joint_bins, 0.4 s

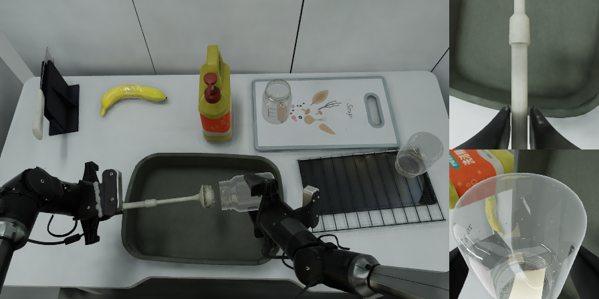R joints 61 93 -35 51 -29 70, 267 -11 137, 71 48 -51, -55 -8 -83, 76. L joints 11 74 -42 -26 56 108, 236 267 138, 20 -32 -92, -98 -14 -16, 15. Camera -5 0 869, 46 6 -89, 3 -100 -5

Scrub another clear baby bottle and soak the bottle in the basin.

128 128 128 128 128 128 139 127 159 94 129 130 126 0
